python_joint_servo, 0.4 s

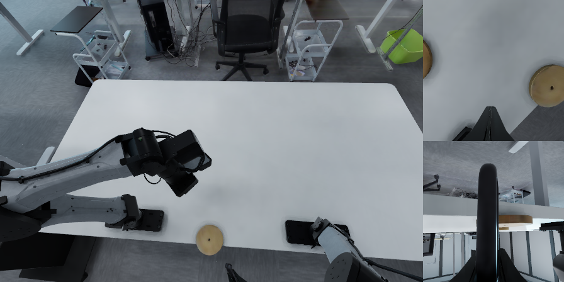R joints 141 119 71 -67 50 -56, -135 -36 47, 70 42 -59, -49 87 3, 13. L joints -61 67 59 -70 6 -16, 92 111 156, 1 -22 -97, -71 -69 15, 0. Camera -81 1 723, 50 8 -86, 8 -100 -4
right.servo_j([2.466, 2.078, 1.231, -1.170, 0.867, -0.974])
right.gripper.move(0.013)
left.servo_j([-1.058, 1.176, 1.032, -1.223, 0.100, -0.284])
left.gripper.move(0.000)

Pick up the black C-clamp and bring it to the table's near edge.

right.servo_j([2.475, 2.048, 1.118, -1.142, 0.855, -0.965])
right.gripper.move(0.000)
left.servo_j([-1.051, 1.176, 1.042, -1.234, 0.121, -0.278])
